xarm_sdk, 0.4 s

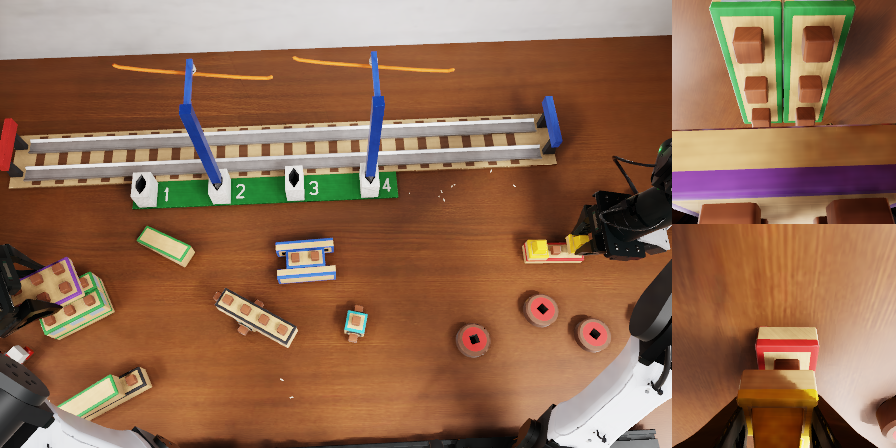R 323 -386 48, 3 29 -96, -100 3 -2, 31. L 259 436 118, 23 -44 -86, 89 46 0, 64. Camera 29 22 899, 37 -1 -93, -4 -100 0
right.set_servo_cartesian([322.6, -385.7, 47.6, -178.8, 17.0, -91.6])
right.set_gripper_position(277)
left.set_servo_cartesian([258.7, 435.5, 117.8, 179.8, 30.1, 117.5])
left.set_gripper_position(577)

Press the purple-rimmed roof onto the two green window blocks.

right.set_servo_cartesian([322.6, -385.2, 45.2, -179.1, 17.3, -91.5])
right.set_gripper_position(0)
left.set_servo_cartesian([258.6, 435.4, 117.9, 179.8, 30.1, 117.5])
left.set_gripper_position(205)
